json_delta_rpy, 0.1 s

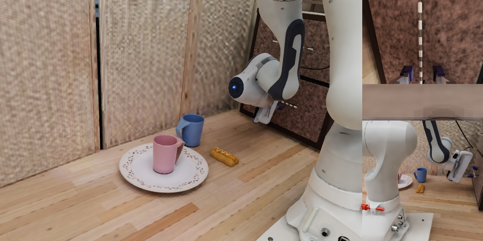R 383 -384 151, -7 -95 -29, -2 -29 96, 37. Camera -153 626 505, 68 -62 -41, -64 -76 9

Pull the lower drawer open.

{"arm": {"rotation": {"roll": -0.3, "pitch": -0.2, "yaw": 0.0}, "grip": 0.00}}
